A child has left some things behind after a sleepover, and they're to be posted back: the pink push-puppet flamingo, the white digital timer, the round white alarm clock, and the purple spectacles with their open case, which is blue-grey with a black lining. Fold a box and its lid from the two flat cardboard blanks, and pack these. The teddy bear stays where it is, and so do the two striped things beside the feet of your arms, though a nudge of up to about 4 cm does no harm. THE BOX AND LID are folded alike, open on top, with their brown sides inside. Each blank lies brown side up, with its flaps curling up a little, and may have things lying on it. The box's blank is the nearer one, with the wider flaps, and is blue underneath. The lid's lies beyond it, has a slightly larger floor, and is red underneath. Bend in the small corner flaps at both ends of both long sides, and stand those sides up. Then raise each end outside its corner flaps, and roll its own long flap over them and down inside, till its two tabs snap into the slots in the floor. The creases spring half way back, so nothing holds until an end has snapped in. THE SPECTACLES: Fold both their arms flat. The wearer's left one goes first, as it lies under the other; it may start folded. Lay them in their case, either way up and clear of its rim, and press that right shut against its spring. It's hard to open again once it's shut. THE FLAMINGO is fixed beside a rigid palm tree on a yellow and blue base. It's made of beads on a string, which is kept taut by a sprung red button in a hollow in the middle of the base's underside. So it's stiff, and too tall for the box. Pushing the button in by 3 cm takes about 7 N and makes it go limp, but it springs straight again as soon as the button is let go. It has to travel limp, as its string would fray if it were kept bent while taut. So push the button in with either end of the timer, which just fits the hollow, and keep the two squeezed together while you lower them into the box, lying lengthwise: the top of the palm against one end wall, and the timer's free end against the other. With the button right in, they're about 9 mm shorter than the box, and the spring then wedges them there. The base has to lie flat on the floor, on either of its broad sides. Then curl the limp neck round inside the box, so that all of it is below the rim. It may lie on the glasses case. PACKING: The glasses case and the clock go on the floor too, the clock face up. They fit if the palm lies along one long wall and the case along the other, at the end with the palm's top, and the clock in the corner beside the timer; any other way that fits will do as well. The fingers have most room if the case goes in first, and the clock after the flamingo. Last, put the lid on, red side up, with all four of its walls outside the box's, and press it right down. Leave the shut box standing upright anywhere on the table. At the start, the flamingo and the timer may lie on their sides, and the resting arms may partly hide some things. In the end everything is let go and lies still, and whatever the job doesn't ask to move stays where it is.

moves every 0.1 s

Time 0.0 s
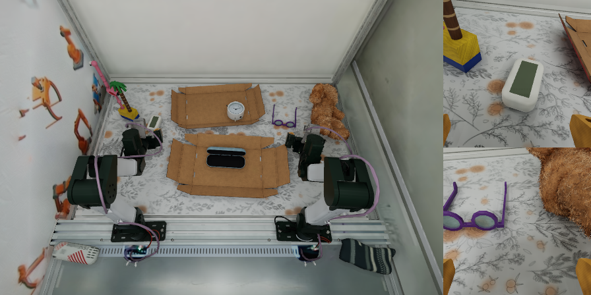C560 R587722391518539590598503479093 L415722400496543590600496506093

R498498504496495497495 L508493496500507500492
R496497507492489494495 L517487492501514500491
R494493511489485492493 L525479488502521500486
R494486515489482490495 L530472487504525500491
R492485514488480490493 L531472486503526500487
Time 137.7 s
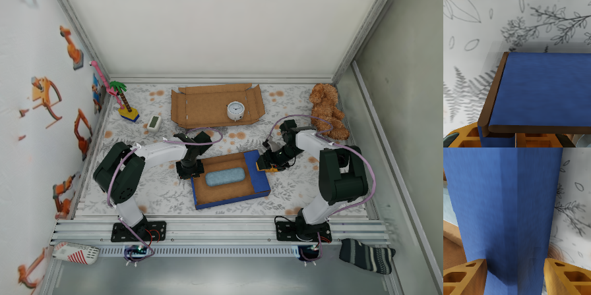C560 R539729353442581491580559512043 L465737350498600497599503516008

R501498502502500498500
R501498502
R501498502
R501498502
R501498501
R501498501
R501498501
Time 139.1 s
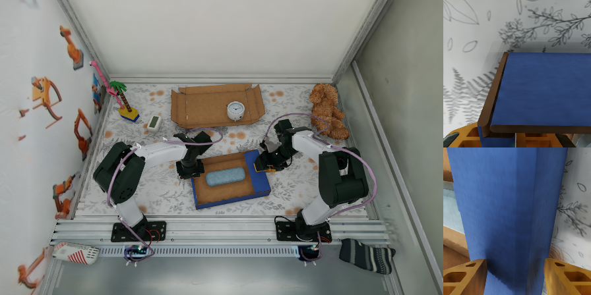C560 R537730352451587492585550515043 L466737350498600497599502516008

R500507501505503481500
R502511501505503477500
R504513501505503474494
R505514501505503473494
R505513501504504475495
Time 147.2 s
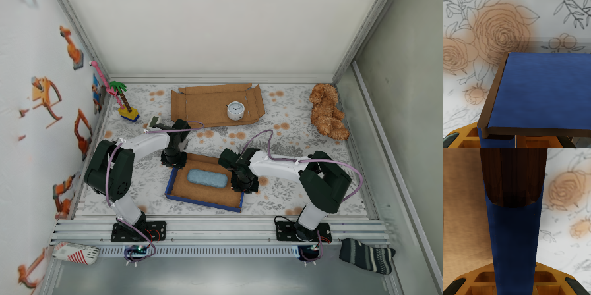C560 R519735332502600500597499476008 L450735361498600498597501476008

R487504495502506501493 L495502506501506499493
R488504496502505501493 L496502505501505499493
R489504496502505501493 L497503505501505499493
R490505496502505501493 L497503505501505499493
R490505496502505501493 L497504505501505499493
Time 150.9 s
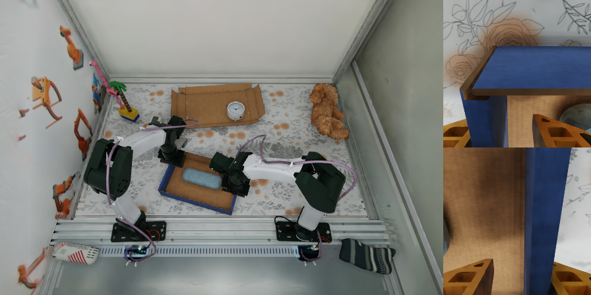C560 R510733332496600505594506466033 L448733364501600498595498468034

R514442492497498494500 L496440500
R512455493497490494500 L483450503509499501500
R506470495498483494500 L470464507516498500500
R502484497498476494508 L460476509521498500500
R499492498497472493508 L457484515525498500500
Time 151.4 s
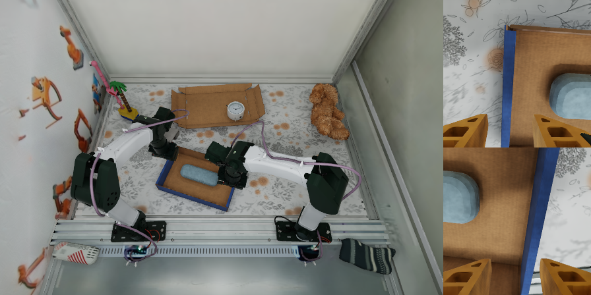C560 R505720335492599508597510477038 L441721366505599510596498471034

R501499498496470490508 L459486524528499500500
R502502496496469489505 L460484531531500500500
R503501496496469489507 L461482534533500499500
R502499496496468490500 L463480534534500499500
R502499497496468490506 L465478535535501499500
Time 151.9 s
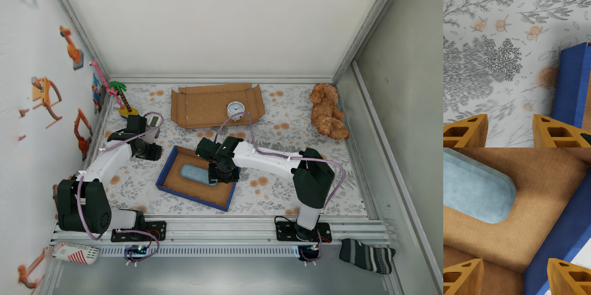C560 R498720339491599507599508508049 L426721372509592538597500476034

R502500497496468490500 L466476536535501499500
R502500496496468489506 L465474537536501499500
R502500496496468489505 L465472537537501499500
R502500495496468489506 L465470536537501499500
R503501496496468489500 L466467536538501500500
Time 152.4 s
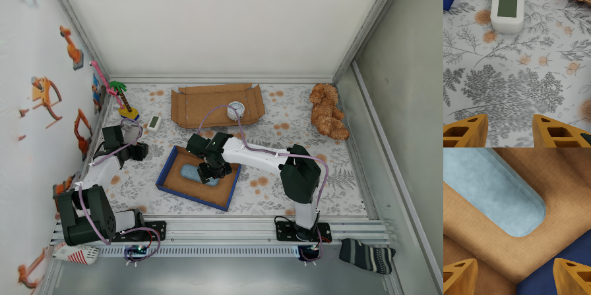C560 R490720344490599507591506540058 L412721380513576564598499481034

R503501496496468489506 L465464536539501501500
R502501496497468489505 L465464536539501501500
R502501496497468489507 L471471541535501502500
R503501496497468489505 L477477546532501502500
R503501497496469489506 L481478549531501503500
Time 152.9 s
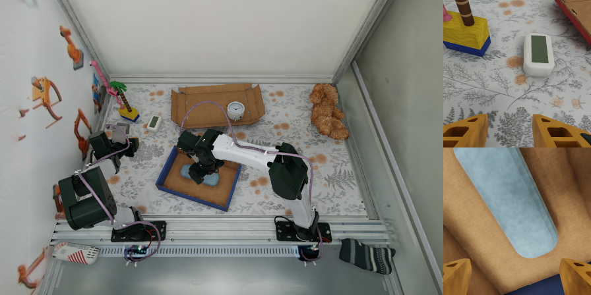C560 R482720347489599507574503568068 L402721392517552584598499481034

R503502497496469489500 L479476549531498502500
R503502497496469489506 L477474548532496501500
R504502497496468489505 L476470548532496501500
R504502496496469489507 L474465548533496502500
R506503495496471489504 L474459546532495503500
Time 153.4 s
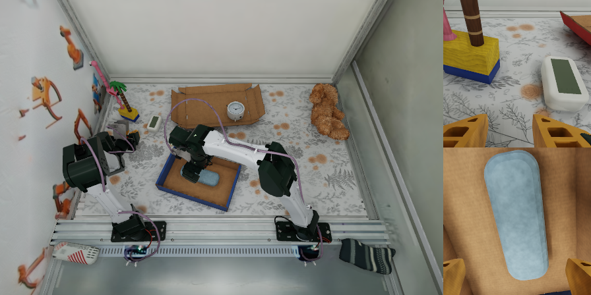C560 R475719352489599506549500587078 L397728406518533593598498482034

R509503493496475489500 L477458538529495503500
R514510490495482489500 L481461530525496502500
R517514489495488489500 L484465524522496502500
R518517489495492489500 L486470520519496501500
R518519489495494490500 L487473517516496501500
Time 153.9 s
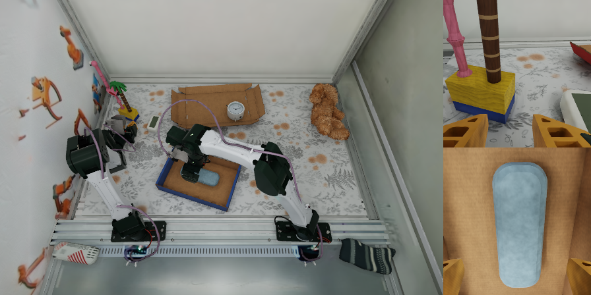C560 R473721353489599505537499593079 L394725415516516597599500484034

R518521489495494490500 L488475515514497501500
R518521489495495490500 L488476514513497501500
R515519491496495492500 L489478513513497501500
R514519491496495492500 L489480512512496501500
R514517491496495492500 L490480510511496501500
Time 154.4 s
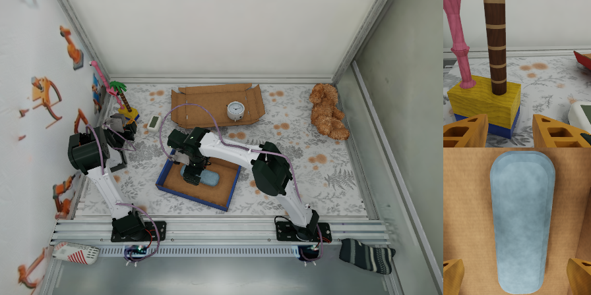C560 R474725352491600505536499593079 L393724419516510598599500484034

R514513491496495492500 L491479508510496501500
R515512490496495492500 L491478507509496502500
R516512490495495491500 L491480506508496502500
R516511490495496491500 L491481506508496502500
R516510490495496491500 L491481506508496502500
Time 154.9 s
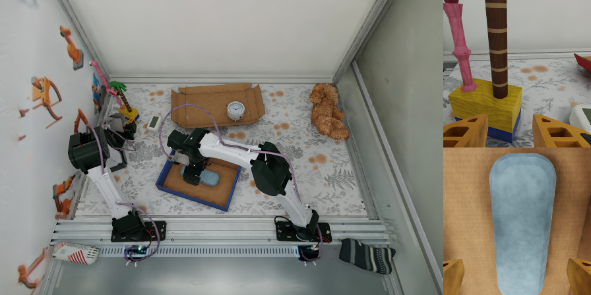C560 R474726352491599505536499593079 L392724419516508598599500484034

R516509490495496492500 L491481506508496502500
R516509490495496492500 L491482506508496501500
R516509490495496492500 L492482506507497501500
R516509490495496492500 L492484504506497501500
R516509490495496492500 L493487503505497501500
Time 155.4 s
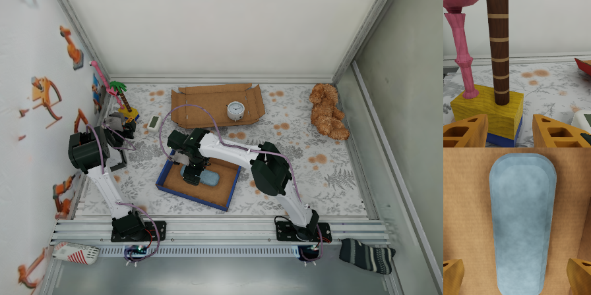C560 R474726352491599505535499594079 L392722420516506599599501484034

R516509490495496492500 L493487503505497501500
R515508491496496492500 L493487503505497501500
R512506492496497493500 L493487503505497501500
R511504493497498494500 L493487503505497501500
R509502494497499496500 L494489502504497501500
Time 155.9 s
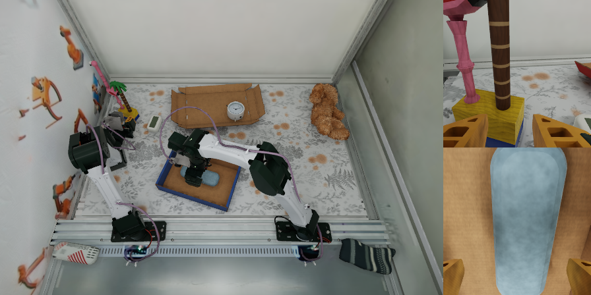C560 R475728351494600503533499595079 L392721421516504599599502484034

R508500494498499496500 L495492501503497500500
R507500494498499496500 L496496501
R507500495498499497500 L496497501
R507500495498499497500 L496498501
R507500495498500497500 L496499500
R507500495498500497500 L496499500
R507500495498500497500 L496499500
R507500495498500497500 L496499500
R507500495498500497500 L496499500
R507500496498500497500 L496499500
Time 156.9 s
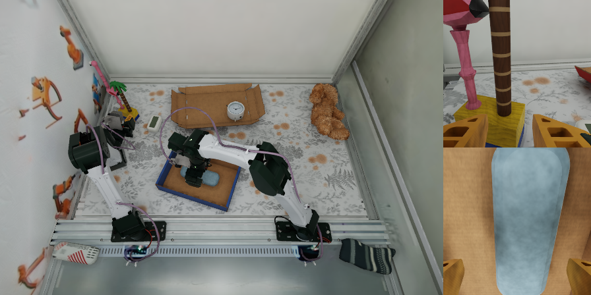C560 R476728351495600502532499595079 L392719421516502599599502484034

R507499496498500497500 L496499500
R505499497 L496499500
R504499497 L497499500
R503499498 L498499500
R503499498 L499499500
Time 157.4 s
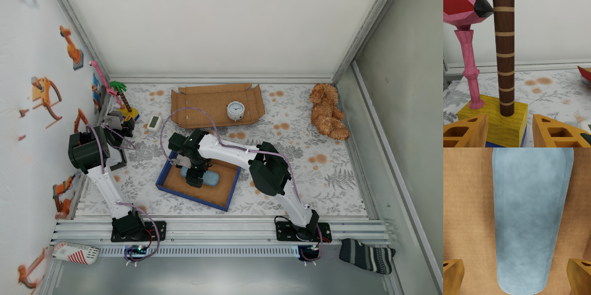C560 R477728350496600502532500595079 L391719421514502599599502486034

R503499498
R503499498
R502499498
R499504506499502499505 L501499512
R495508512500505499505 L503499522
R492510517500506499500 L504500528
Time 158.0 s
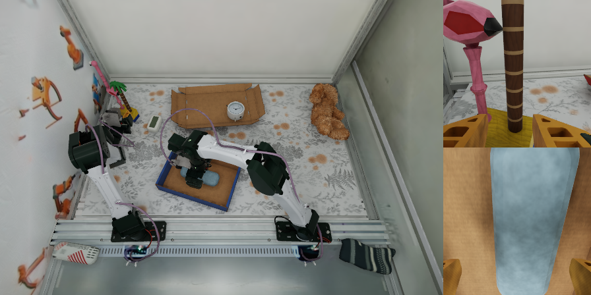C560 R476731351498600501532500595083 L389715425512497599599504488034

R491507517501506500500 L507511524496502499500
R495505514501506501494 L510519518494502498500
R499505511501505501494 L509521514493502497500
R499506510501504501500 L508518512494501498500
R498509509501504501500 L509516511494502498500
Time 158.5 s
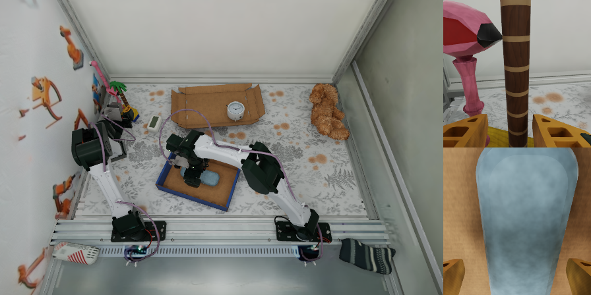C560 R475734352499600500534500594078 L389715431513497599599504488034

R498511509501504501500 L509515510495502498500
R498512509501504502500 L509516510495502498500
R498512509501504502500 L509517510495502498500
R498511509501503502500 L509516509494502498500
R497508509502503502500 L509515507494502498500
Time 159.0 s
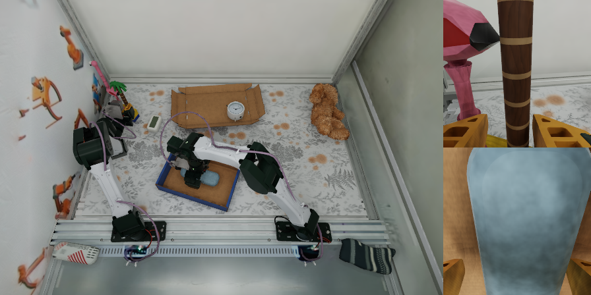C560 R475737352500600500534500594078 L390715433513497599599504487034

R497506509502503502500 L509515505495501498500
R498504509502503502500 L508514504495501498500
R498503509501503502500 L508514503495502498500
R498503509501503502500 L508514503495502499500
R498503509501503502500 L508514503496502499500
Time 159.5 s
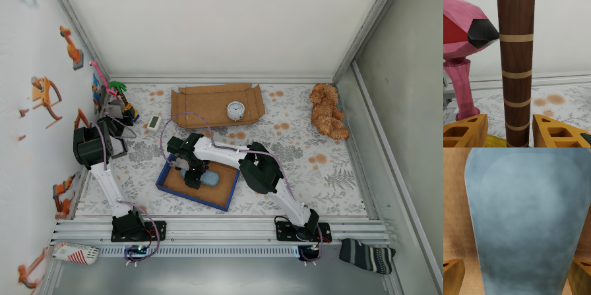C560 R475737352499600500534500594078 L390716433512498599599504488034

R498503509501503502500 L508513503496502499500
R498503509501503502500 L508513503496502499500
R498503509501503502500 L508513503496502499500
R498503509501503502500 L508513503496502499500
R499502507501503501500 L508513503496502499500
R499501504 L508512502496502499500
R498500502 L506508502497501499500
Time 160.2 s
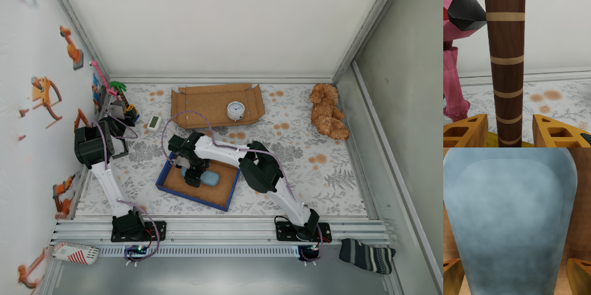C560 R475738354499600501536500593078 L392718434514500599599503486034

R498499501 L503504501
R498499501
R498498501
R498498501
R498498501
R498498501
R498498501
R498498501
R498498501
R498498501
R498498501
R498498501
R498498501
R498499501
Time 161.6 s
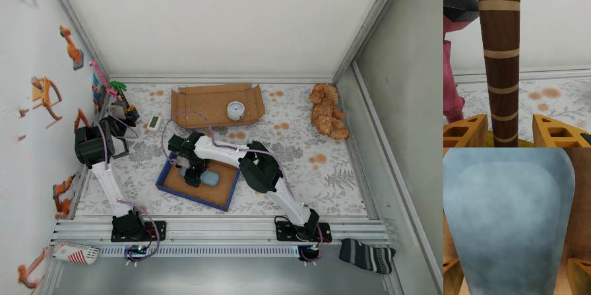C560 R475738354498600501537500593078 L392719434514501599599502486034

hold
hold
hold
R500500499500500500481 L498500500500500500481
R500500499500500500481 L497500500500500500481
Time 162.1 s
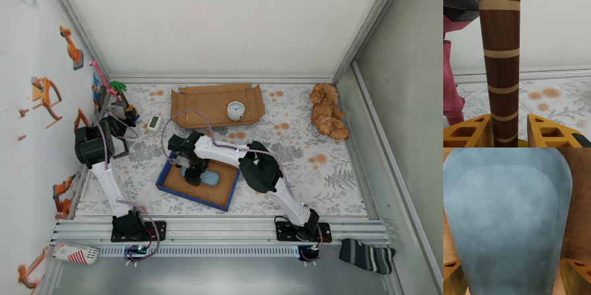C560 R475738355498600501537500593064 L392719434514501599599502486021

R500500499500500500471 L497500500500500500475
R500500500500500500480 L496500499500500500484
R500500500500500500481 L496500499500500500485
R500500500500500500481 L496500499500500500485
L496500499500500500485
L496500499
L497500499
hold
R504497498 L499485498
R508494497 L500471496
R509492496 L500466495
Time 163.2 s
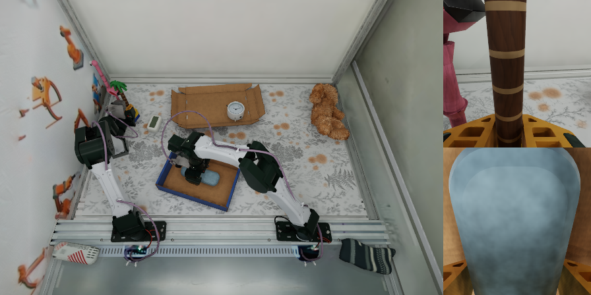C560 R475738355498600501537500593060 L392719434514503599599501486017

R520494495 L505463488
R528494493500499500490 L508462482503500501490
R531495493 L510465481504500502490
R529495495 L509467483505500502490
R526495497 L509467485506500502490
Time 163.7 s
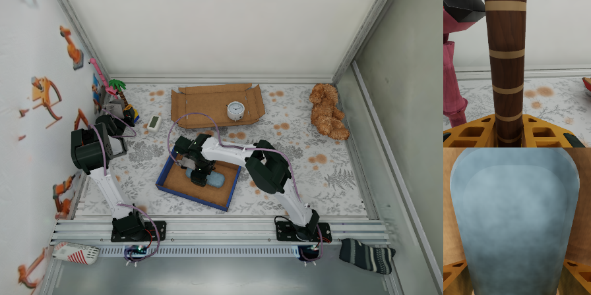C560 R480738353497600502538500593060 L393715430514507599599499486017

R525495497499497498490 L508468485506500502490
R524495497499497498490 L508467487507500503490
R523495496499497498490 L508467488507500503490
R524496495499497498490 L509467489507500503490
R521496496499498497490 L508469491507500503490
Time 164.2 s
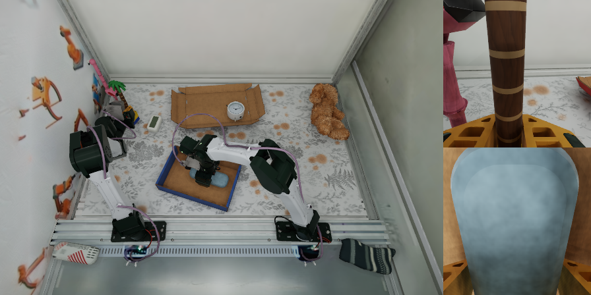C560 R484738353495600502537500593060 L394713427514508599599499486016

R518498496499498497490 L507470493507500503490
R516501496499498497490 L507472495507500503490
R516501496499498497490 L506473495507500502490
R516501496499498497490 L506473495507500502490
R516501496499498497490 L506473495507500503490
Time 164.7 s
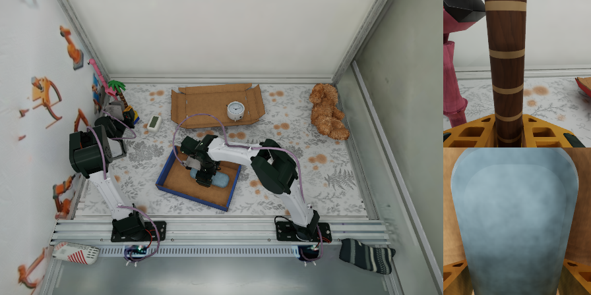C560 R484738352495600503537499593060 L394712427514507599599499486016

R516501496499498497490 L507473495507500503490
R516501496498498496490 L507473495507500503490
R516501496498498496490 L506473495507500503490
R516501496498498496490 L506473495507500503490
R516501496498498496490 L506473495507500503490
R516501496498498496490 L506473495507500503490
R516501496498498496490 L506473495507500502490
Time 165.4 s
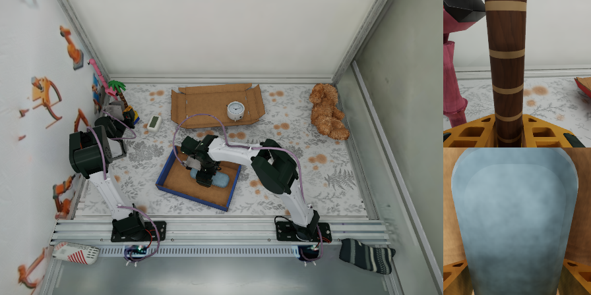C560 R485738352495600503536499593060 L395712426514507599599499486016

R515501496498498496490 L505474496507500502490
R513501496499499496490 L503479498506499502490
R511501496499500497490 L501485498505499502490
R510501496499500497490 L501486498505499502490
R509501497499500497490 L501486498505499502490
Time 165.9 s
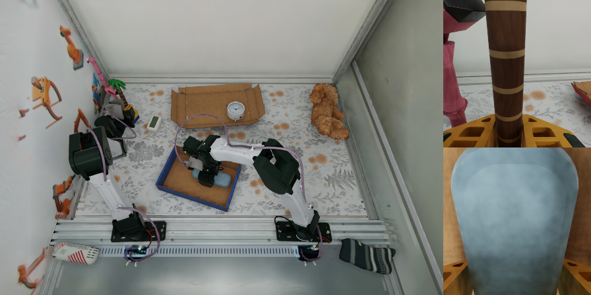C560 R486738352495600502535499594060 L396709426514506599599500486016

R507501497499500497490 L501486498505500502490
R507501497499500497490 L501486498505500502490
R508501497499500497490 L502485498505500502490
R507501497499500497490 L502485498505500502490
R507501497499500497490 L502485498505500502490
R507501497499500497490 L502485498505500502490
R507501497499500497490 L502485498505500502490
R507501497499500497490 L501486499505500502490
R507501497499500497490 L501489499504500501490
R507501497499500497490 L500493500
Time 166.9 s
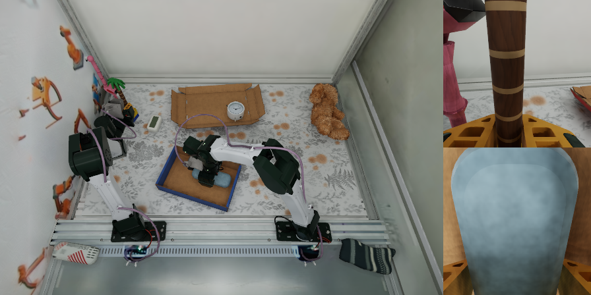C560 R486738352495600502535499594060 L396706425514502599599502486016

R507501497499500497490 L500497500
R507501497499500497490
R507501497499500497490
R510500496499500497490 L505497498499501502490
R513499495499500497490 L510497496498503504490
R516497495499500497490 L514497495497504506490
